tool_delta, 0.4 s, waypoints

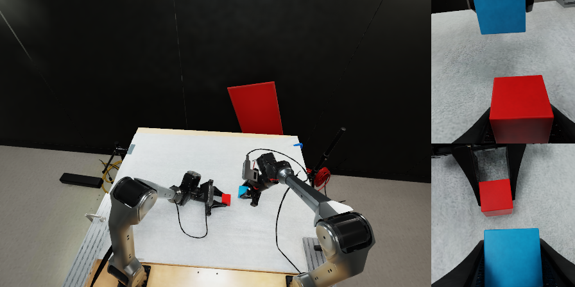R 135 795 423, -53 84 8, 15 0 99, 37. L 57 866 420, 93 36 -5, -6 2 -100, 37. Camera 880, 2 76 65, 100 -3 0

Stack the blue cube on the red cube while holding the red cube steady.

R508497504507502492488 L500500500500499499488
